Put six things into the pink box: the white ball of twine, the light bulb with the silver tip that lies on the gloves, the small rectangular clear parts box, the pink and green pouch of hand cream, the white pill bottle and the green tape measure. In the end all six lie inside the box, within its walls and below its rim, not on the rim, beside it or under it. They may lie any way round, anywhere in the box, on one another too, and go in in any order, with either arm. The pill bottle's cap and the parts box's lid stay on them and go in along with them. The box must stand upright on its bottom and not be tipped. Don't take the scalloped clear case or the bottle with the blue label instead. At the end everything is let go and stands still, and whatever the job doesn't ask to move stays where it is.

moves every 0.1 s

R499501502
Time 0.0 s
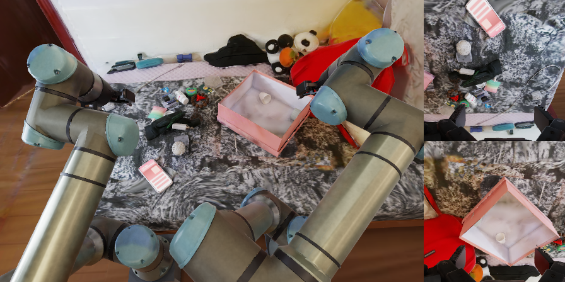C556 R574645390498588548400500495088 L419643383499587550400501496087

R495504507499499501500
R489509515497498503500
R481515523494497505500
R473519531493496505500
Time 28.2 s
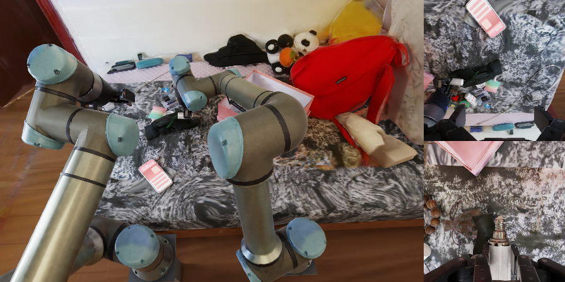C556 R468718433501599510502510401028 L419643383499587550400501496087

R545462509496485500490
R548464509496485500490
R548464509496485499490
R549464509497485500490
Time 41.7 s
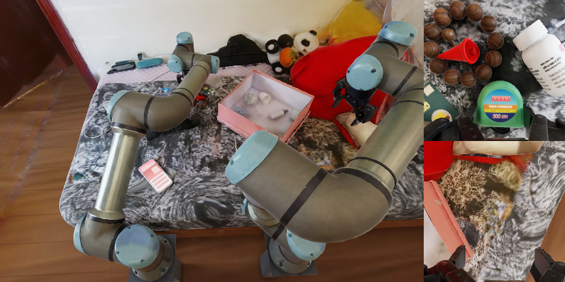C556 R607670387499600500541500409088 L463744502500600500400500496058

L505464498
L510454496
L525452490500498500490
L536456485500496500490
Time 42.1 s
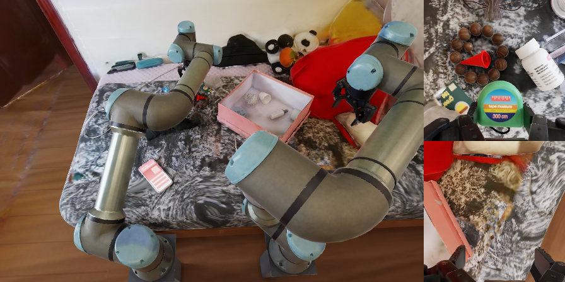C556 R607670387499600500541500409088 L467730501500600499400500496058

L546460481500495500490
L547462480501495500490
L548464479500495500490
L547464479500495500490
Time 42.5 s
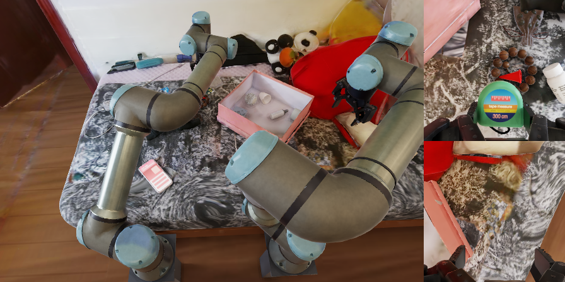C556 R607670387499600500541500409088 L484716493500600499401500489058

L547464479500495500490
L547463479501495500490
L547463479501495500490
L547463480500496500490
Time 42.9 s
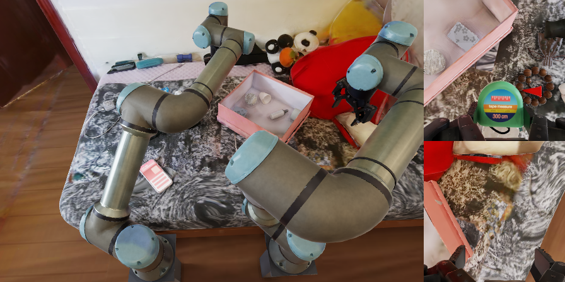C556 R607670387499600500541500409088 L504702485500600499402500482058

L543466482500496500490
L538471484500495500490
L522486490500497500490
L509495496
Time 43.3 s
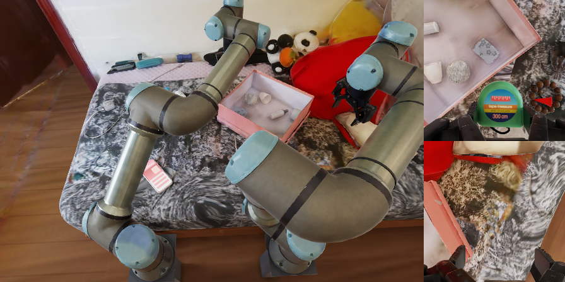C556 R607670387499600500541500409088 L515693480500600500403500477058

hold
hold
hold
hold
L526520494
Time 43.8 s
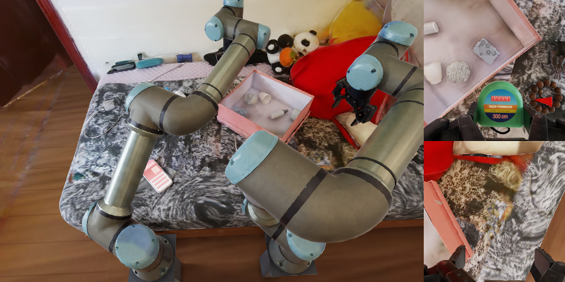C556 R607670387499600500541500409088 L516694480500600500403500478058

L581565474
L626606447
L591580456
L558554465
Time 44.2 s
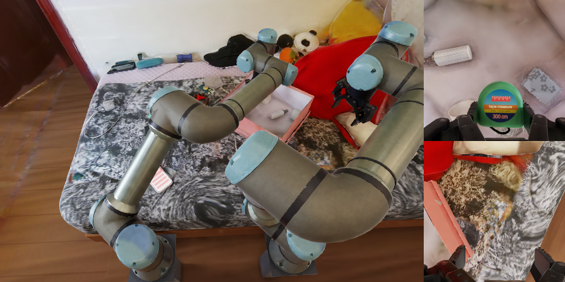C556 R607670387499600500541500409088 L549721466500600500402500478058

L521521486
L516516489
hold
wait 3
L500506500
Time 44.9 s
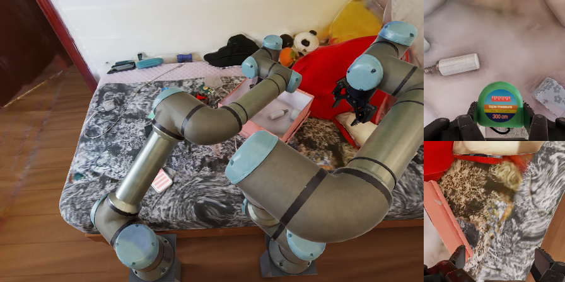C556 R607670387499600500541500409088 L554726463500600500403500478058

L500513500501499500490
L501517500
L501518500
L501516500
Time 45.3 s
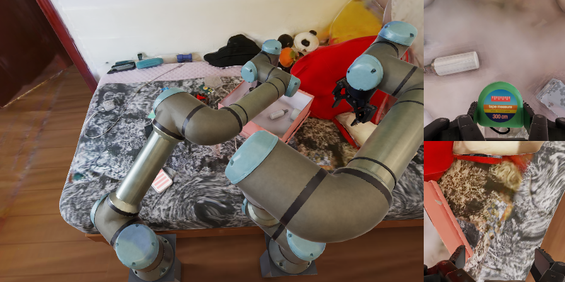C556 R607670387499600500541500409088 L554731463500600501403500477058

L500515499
L500514499
L500515499
L500518499
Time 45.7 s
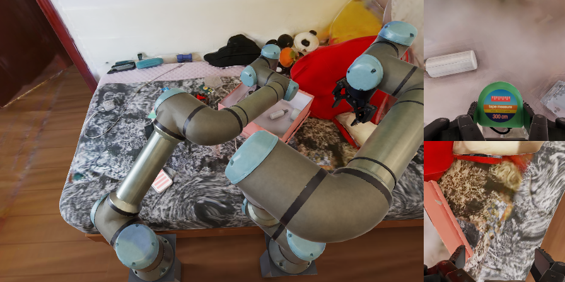C556 R607670387499600500541500409088 L554736463500600501403500477058

L500517499
L501517500
L501514500
L500511499
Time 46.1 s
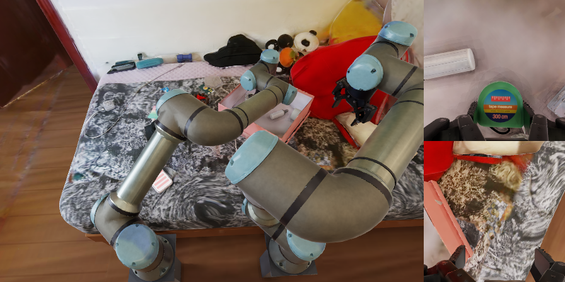C556 R607670387499600500541500409088 L554742464500600500403500477058

L500508499
L500506499500500501514
L501503500500500501511
L501501499500500500511
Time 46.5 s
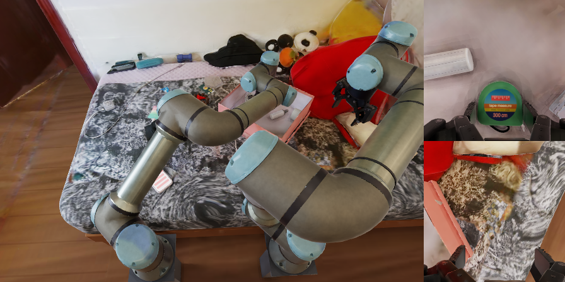C556 R607670387499600500541500409088 L554743463499600500403500477067

L501500499500500500505
L500500499
hold
hold
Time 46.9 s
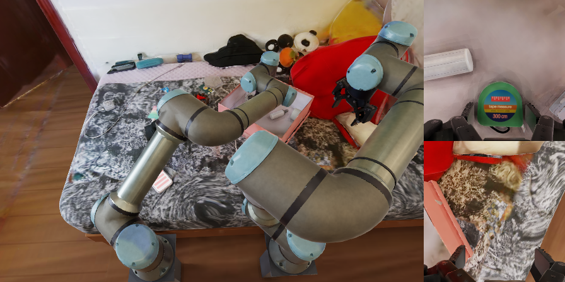C556 R607670387499600500541500409088 L554744463499600500403499477069

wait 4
L500490500
L500479500
L500461501500499500487
L499452501500499500487
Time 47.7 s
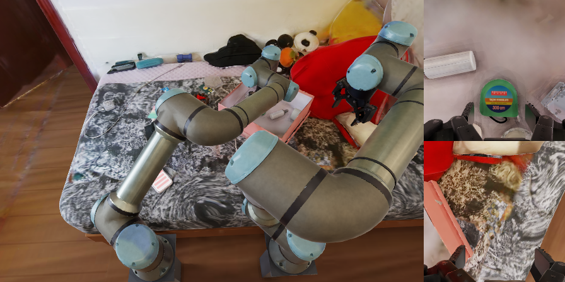C556 R607670387499600500541500409088 L554734463499600500403499476062

L491444503500492499488
L483443504500485499500
L475442506500479500500
L472444506500479500500
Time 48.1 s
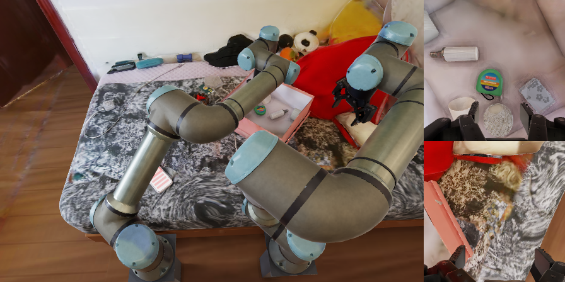C556 R607670387499600500541500409088 L549716464500600500408500462056

L471452507500478500500
L473458506500478500500
L485476504500486500500
L493490502500495500500
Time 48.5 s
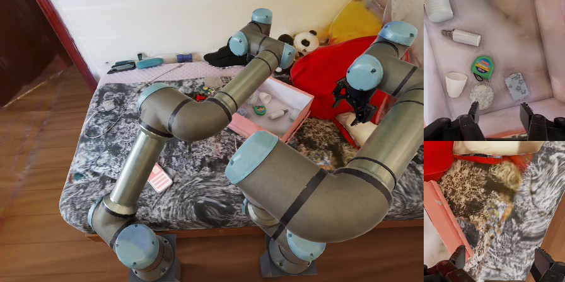C556 R607670387499600500541500409088 L540701466499600500421499439056

hold
hold
hold
L481507509500499501500
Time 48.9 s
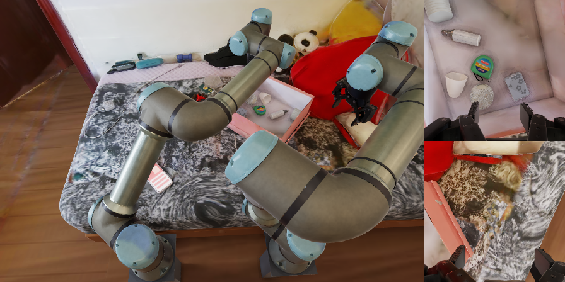C556 R607670387499600500541500409088 L539701466499600500420499440056

L433524529499498504500
L370545549496497508500
L397535537497498506500
L375543531495498507500
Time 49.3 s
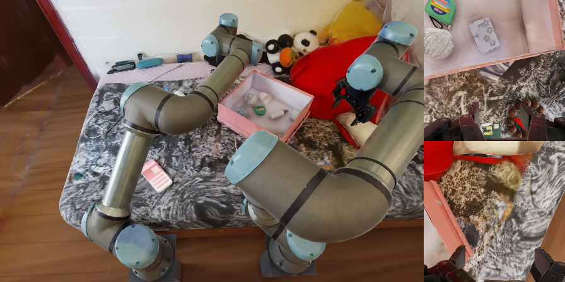C556 R607670387499600500541500409088 L505712479492600496422492438056

L355548522493498507500
L372540518494498506500
L399534505494499505500
L430524500496499503500
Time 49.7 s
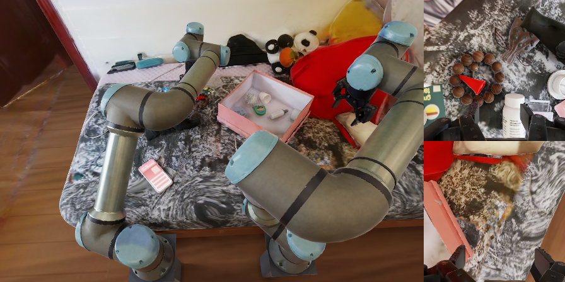C556 R607670387499600500541500409088 L460726484485598489424481437056

L442518500497499502500
L486507499
hold
hold
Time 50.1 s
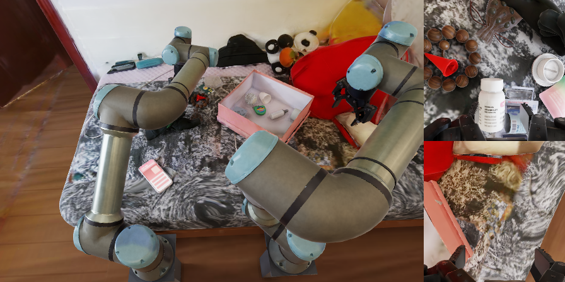C556 R607670387499600500541500409088 L451730483484598487425479437056

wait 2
L500506501
L500512501
L500517502499500501500
L499517501
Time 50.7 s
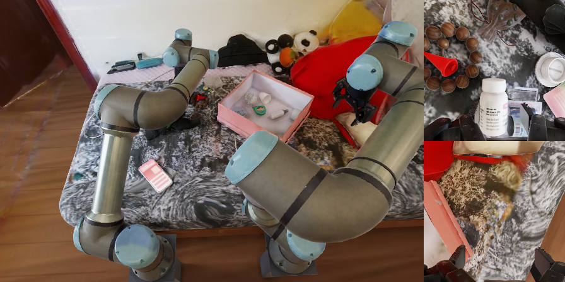C556 R607670387499600500541500409088 L451733484484598487425479437056

L499517501
L500517500
L500519500
L500518500
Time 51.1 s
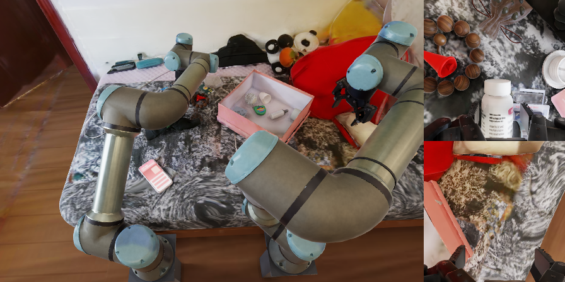C556 R607670387499600500541500409088 L451739484484598486425479437056

L500514499
L500511499
L500507499500500500460
L500504500500500500460
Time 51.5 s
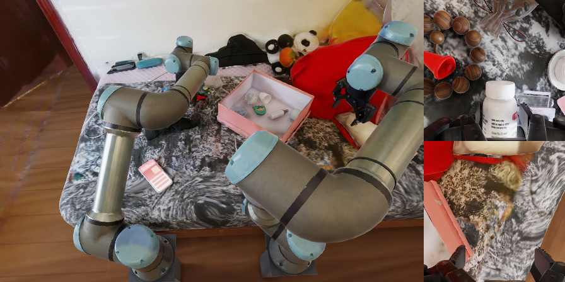C556 R607670387499600500541500409088 L451742484484598486425479437049

L500503500500500500460
L500499500500500500460
L500499500500500500460
L500499500500500500460
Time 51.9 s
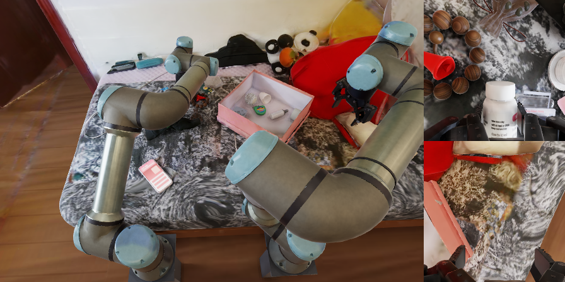C556 R607670387499600500541500409088 L451742484484598486425479437043

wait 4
L502498502
L503497503
L503488502
L501482500
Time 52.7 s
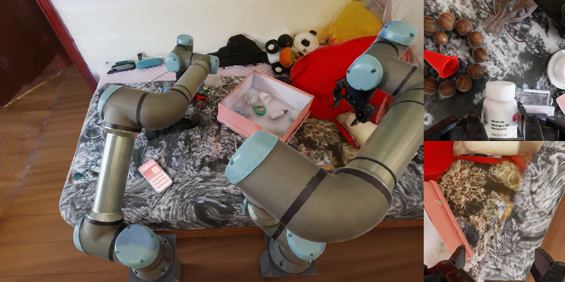C556 R607670387499600500541500409088 L452739485484598487425479437043

L503467498
L505457498
L516453492500508498490
L526455487500514497490
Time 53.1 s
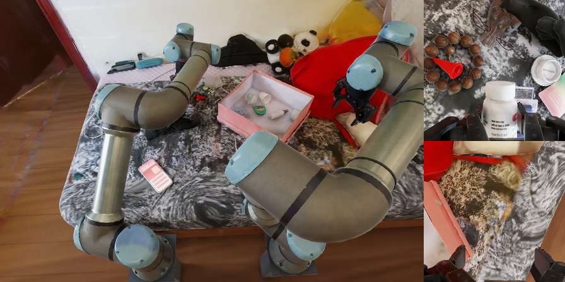C556 R607670387499600500541500409088 L453726484484598487424479439043

L536460481501520495490
L539465479501520495490
L541468478501521495490
L542468478501520496490
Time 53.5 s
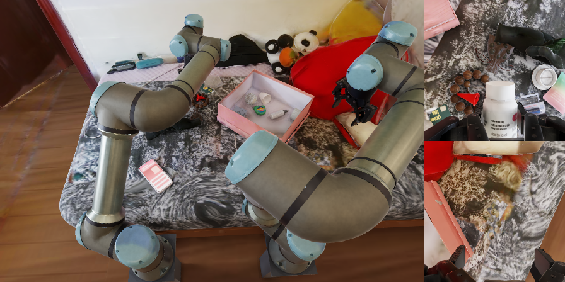C556 R607670387499600500541500409088 L469711476488599492408486463043

L542468477501520496490
L543468477501520495490
L543468477501520495490
L543469478501520495490
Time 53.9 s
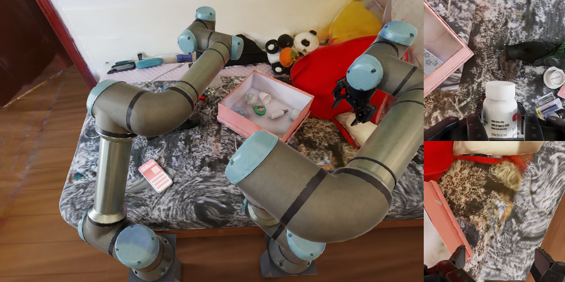C556 R607670387499600500541500409088 L485698468492600497401492488043

L542469478501520496490
L542469477501521496490
L538472479501521495490
L534475481501521495490
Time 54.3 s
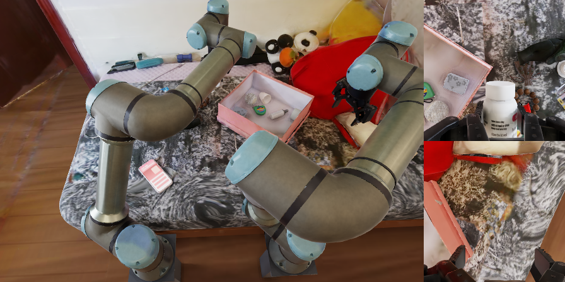C556 R607670387499600500541500409088 L500687460498600500401498514043

L519486489500513497490
L508495495500505499490
hold
hold
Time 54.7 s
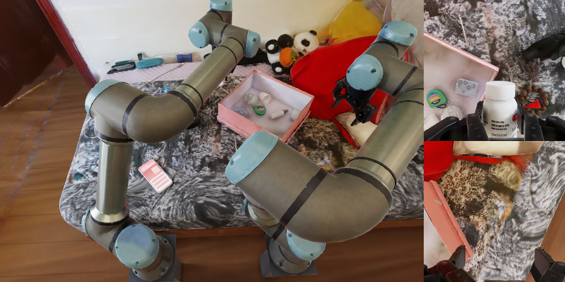C556 R607670387499600500541500409088 L503685458500600500402500522043

hold
hold
L510512498
L535540492
L566576480
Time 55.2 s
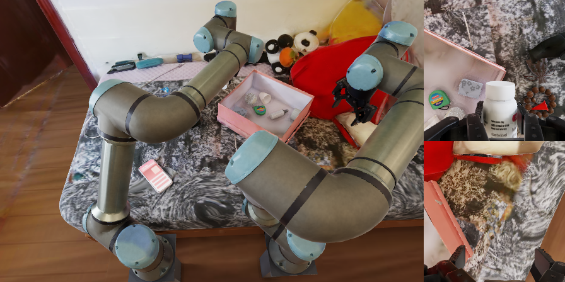C556 R607670387499600500541500409088 L511693457500600500402500522043

L584603464
L584608452
L568595449
L544564462
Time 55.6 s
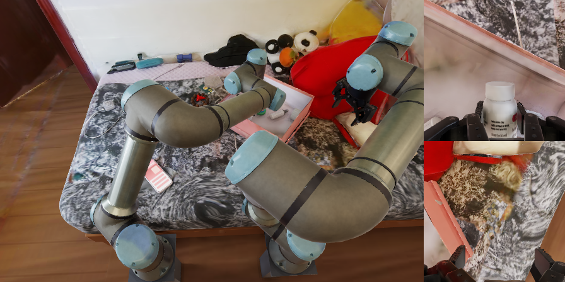C556 R607670387499600500541500409088 L539729441500600500402500522043

L519530481
L505508495
hold
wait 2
L500507500
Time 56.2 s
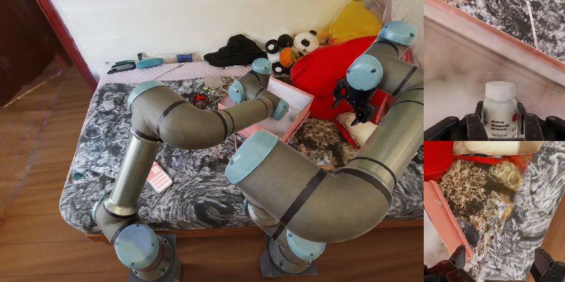C556 R607670387499600500541500409088 L542734438500600500402500522043

L500513500
L500517500
L500514500
L500510500
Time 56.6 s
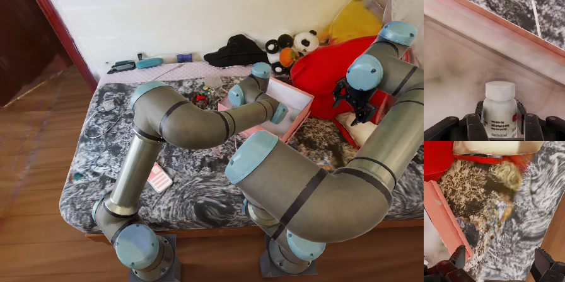C556 R607670387499600500541500409088 L542739438500600500402500522043

L500508500
L500505500500500500514
L500502500500500500511
L500500500500500500511
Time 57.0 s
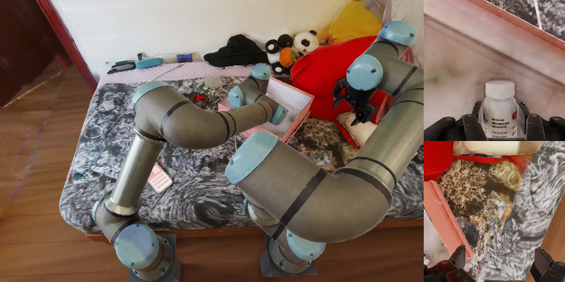C556 R607670387499600500541500409088 L542740438500600500402500522051

hold
hold
hold
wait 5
L500490500
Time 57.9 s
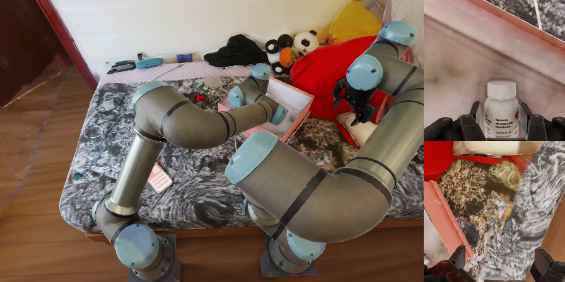C556 R607670387499600500541500409088 L541740438500600500402500522053

L500479500
L499461500500500499472
L498452501500500499472
L489445502500501499474
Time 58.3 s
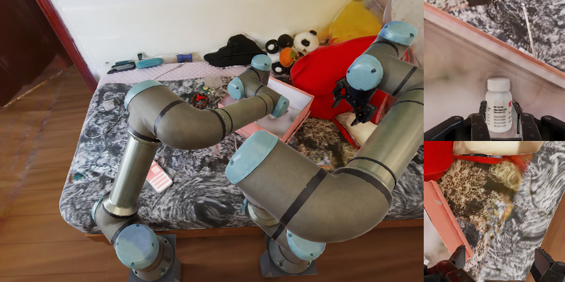C556 R607670387499600500541500409088 L541727438500600500402500522030

L481444504500502500491
L471445505500503500500
L467448505500503500500
L466456505501503500500
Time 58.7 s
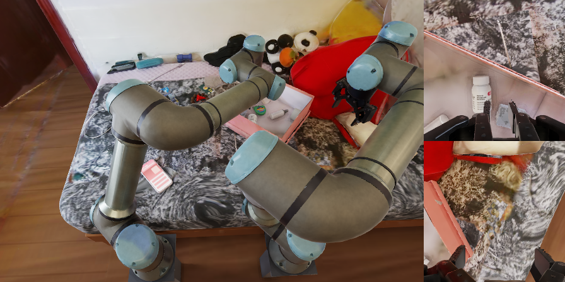C556 R607670387499600500541500409088 L530708439500600499403500525025

L468462505501503499500
L481478503
L492490501
hold
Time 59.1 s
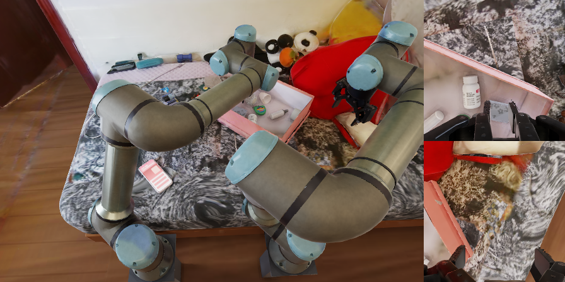C556 R607670387499600500541500409088 L524701440500600500404500527025

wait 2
L489502506
L458511520
L415523536
L374534544
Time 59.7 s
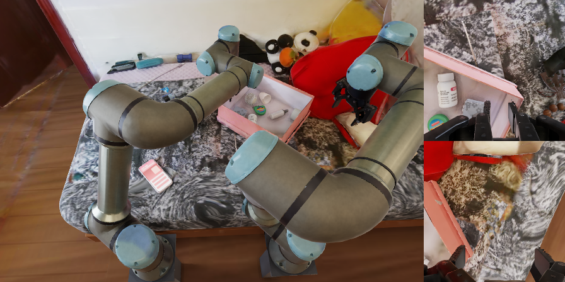C556 R607670387499600500541500409088 L504706448500600500404500527025

L347540540
L396527523
L391529513
L379532504
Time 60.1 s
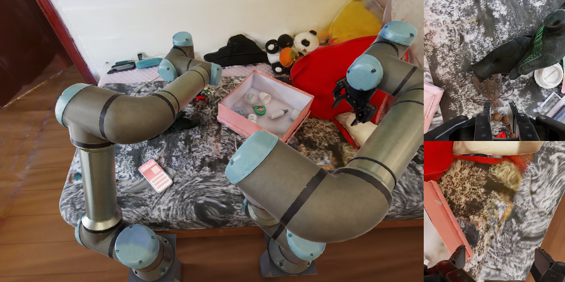C556 R607670387499600500541500409088 L460717456501600500404500527025

L394528501
L411523493
L422520489
L420520488
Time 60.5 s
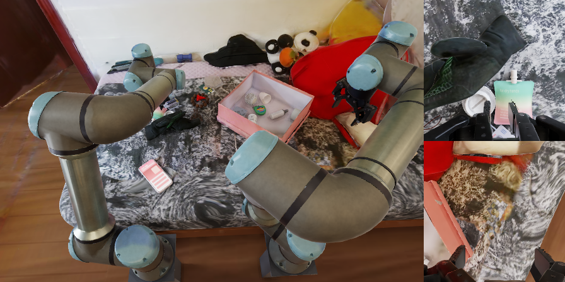C556 R607670387499600500541500409088 L424726454501600500404500527025

L466510493
L492503498
hold
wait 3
L498505496494501502500
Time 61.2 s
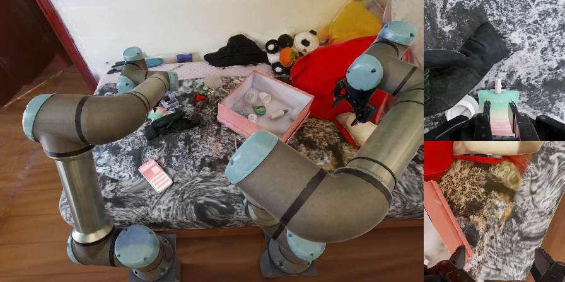C556 R607670387499600500541500409088 L419728452500600499404501527025

L497510491489501504500
L496511490486501505500
L497512491487500505500
L497512492488500504500
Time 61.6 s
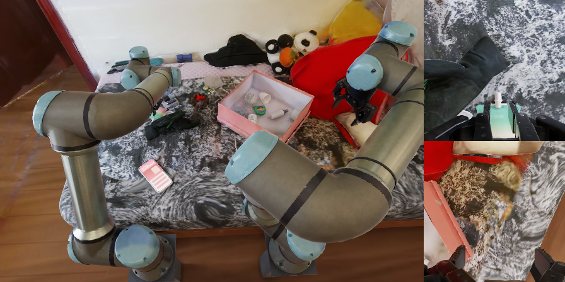C556 R607670387499600500541500409088 L418731449496599485404500528025

L497514492488501504500
L497510494491501503500
L498511496495501502500
L499513496
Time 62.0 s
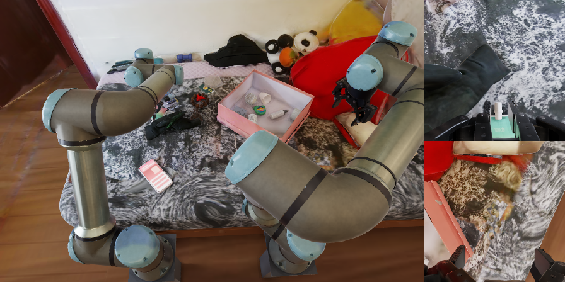C556 R607670387499600500541500409088 L417736446492596473404500529025

L499517496
L498517496
L498517496
L498514496
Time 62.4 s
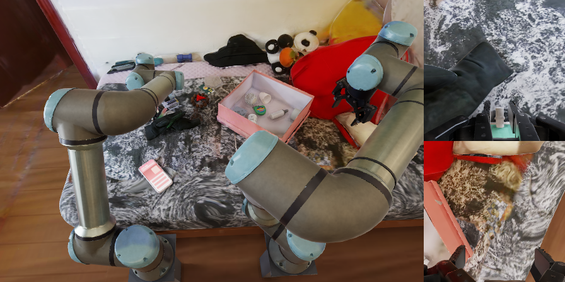C556 R607670387499600500541500409088 L417742445491596473404500529025

L498511497
L498508498
L499505499500500500475
L499502499500500500475
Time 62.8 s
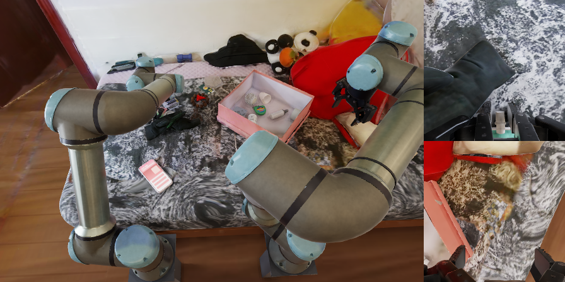C556 R607670387499600500541500409088 L416744444491596473404500529015

L499501500500500500477
L499501500500500500494
hold
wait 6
L499491502
